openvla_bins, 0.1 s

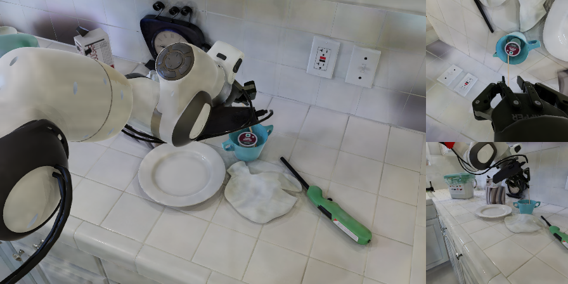R 60 -93 1025, 36 13 93, -91 25 32, 40. Camera 801, 0 -70 -71

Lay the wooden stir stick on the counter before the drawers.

128 128 128 128 128 128 118
